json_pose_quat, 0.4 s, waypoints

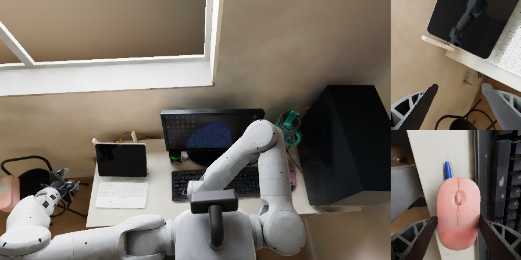R 155 -21 53, -3 -16 -99, 99 -14 0, 58. L 294 592 177, 70 -5 -71, -67 -38 -64, 70. Camera -48 47 1176, 48 -2 -88, -5 -100 -1
{"right": {"position": [0.155, -0.021, 0.053], "rotation": [0.053, 0.752, 0.653, -0.063], "gripper": 0.058}, "left": {"position": [0.294, 0.592, 0.177], "rotation": [0.194, -0.762, 0.524, -0.328], "gripper": 0.070}}

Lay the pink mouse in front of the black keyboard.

{"right": {"position": [0.145, -0.167, 0.044], "rotation": [0.068, 0.781, 0.615, -0.087], "gripper": 0.046}, "left": {"position": [0.294, 0.591, 0.177]}}
